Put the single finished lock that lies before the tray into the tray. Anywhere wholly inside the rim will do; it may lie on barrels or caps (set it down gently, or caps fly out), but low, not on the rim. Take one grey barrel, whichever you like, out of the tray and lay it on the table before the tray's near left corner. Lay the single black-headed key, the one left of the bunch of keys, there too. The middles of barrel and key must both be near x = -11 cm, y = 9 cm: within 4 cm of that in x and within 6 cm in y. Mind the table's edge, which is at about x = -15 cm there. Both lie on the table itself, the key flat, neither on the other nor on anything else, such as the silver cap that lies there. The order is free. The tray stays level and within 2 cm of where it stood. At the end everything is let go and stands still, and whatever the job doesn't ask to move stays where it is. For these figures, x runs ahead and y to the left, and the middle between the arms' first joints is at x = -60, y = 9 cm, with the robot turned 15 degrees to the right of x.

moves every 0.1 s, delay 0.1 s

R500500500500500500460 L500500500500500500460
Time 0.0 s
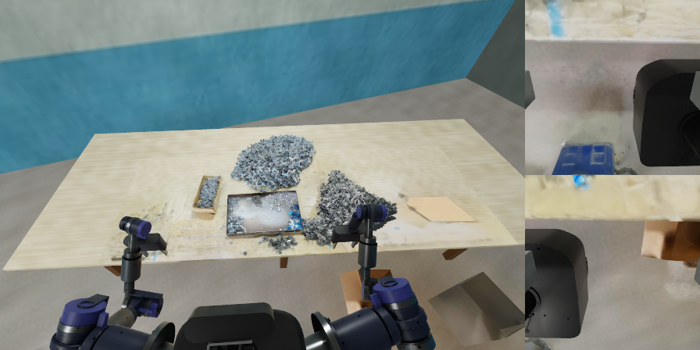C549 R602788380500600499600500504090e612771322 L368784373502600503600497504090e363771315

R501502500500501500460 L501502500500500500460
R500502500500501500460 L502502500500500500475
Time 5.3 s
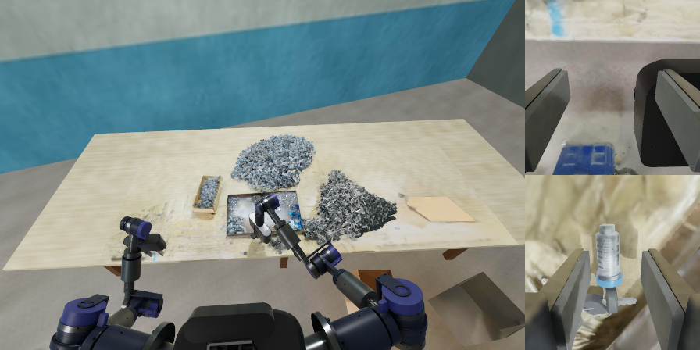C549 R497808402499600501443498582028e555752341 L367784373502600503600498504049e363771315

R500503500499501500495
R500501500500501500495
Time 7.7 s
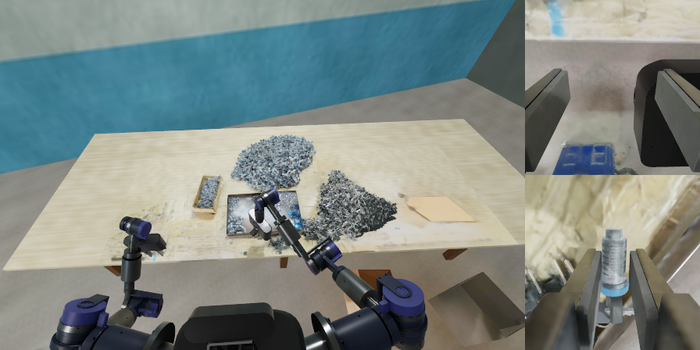C549 R497798401499600500443499582015e555749344 L367784373502600503600498504049e363771315

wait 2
R504500510e500496504
R513499531500501500500e499486512
R521499550e498476520
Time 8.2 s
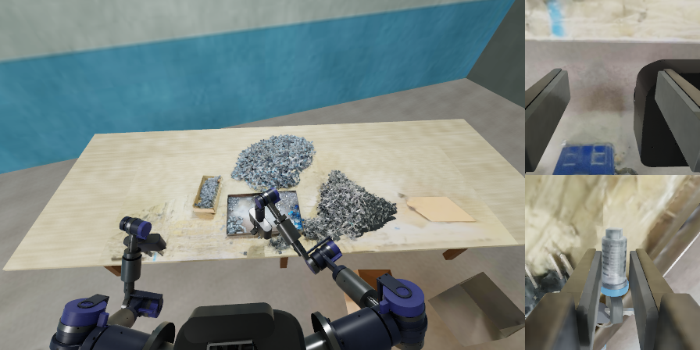C549 R497798402500600500443500582015e555749344 L367784373502600503600498504049e363771315

R525499555e498470524
R522498546e499472521
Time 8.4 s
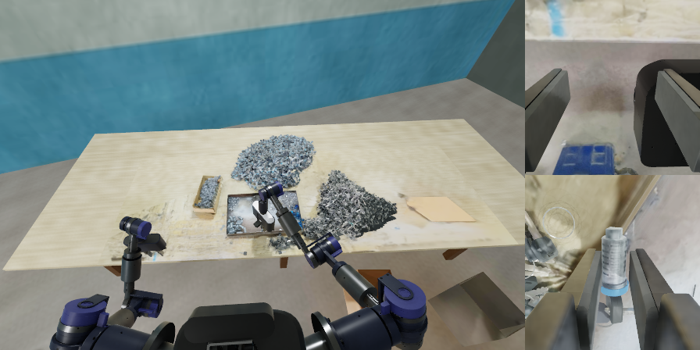C549 R501798413500600500443500582015e554744349 L367784373502600503600498504049e363771315

R514499527500499500500e499481513
R505499510e500493505
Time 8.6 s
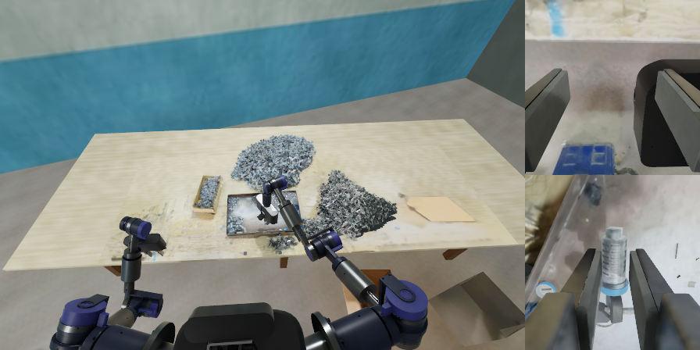C549 R507798425500600501443499582015e554737354 L367784373502600503600498504049e363771315

R501499502
hold
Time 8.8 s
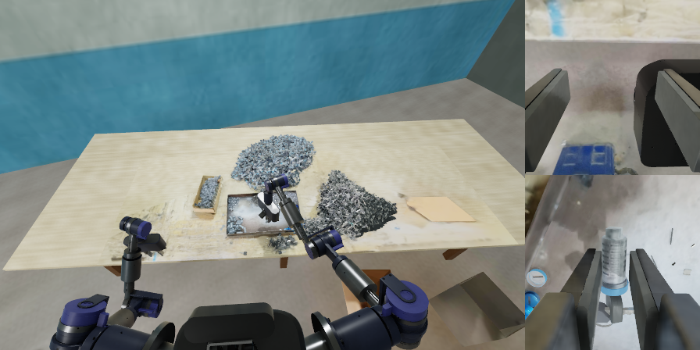C549 R508798427500600501443500582015e554736355 L367784373502600503600498504049e363771315

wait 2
R500505500
R500509500
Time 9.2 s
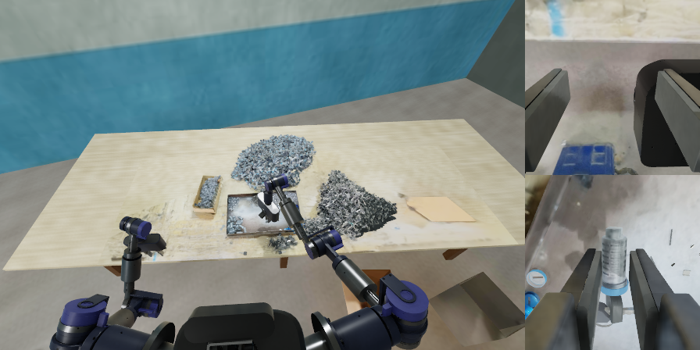C549 R508798427500600501443499582015e554736355 L367784373502600503600498504049e363771315

R500510500
R500510500
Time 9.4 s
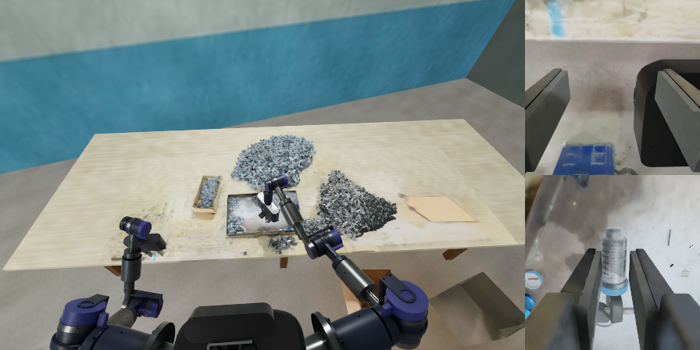C549 R508799427500600501443499582015e554736355 L367784373502600503600498504049e363771315

R500511500
R500511500
